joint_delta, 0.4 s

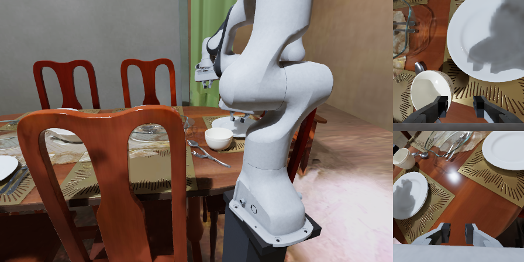R joints -42 8 0 -140 37 146 -29, 436 -266 160, -9 33 -94, 90 -38 -22, 22. L joints -13 4 -7 -154 31 152 1, 154 114 120, 20 12 -97, -77 -59 -23, 37. Camera -32 1017 465, 36 -84 -40, -92 -39 0

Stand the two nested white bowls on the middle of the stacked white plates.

R500500500500500500500501 L523538527497476523442499
